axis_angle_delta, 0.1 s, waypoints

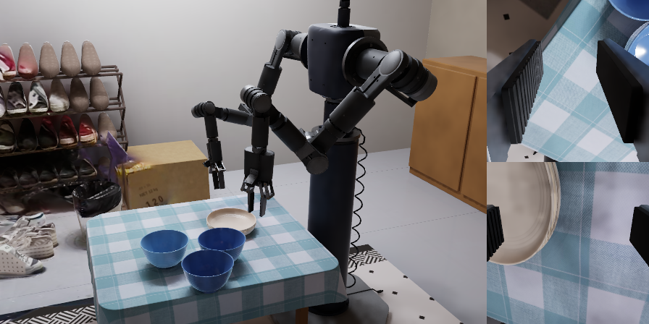R 414 -192 117, 0 38 -92, 0 -92 -38, 72. L 470 358 275, 1 -7 -100, 59 -80 6, 33. Camera 997 1671 944, -33 -88 -34, -94 35 0

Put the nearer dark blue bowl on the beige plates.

right position: 2.1 -8.8 2.0; rotation: -0.61 -0.39 -0.69 0.5; gripper: 7.4
left position: 0.4 -7.6 -8.0; rotation: -0.46 -0.33 -0.82 12.2; gripper: 3.5
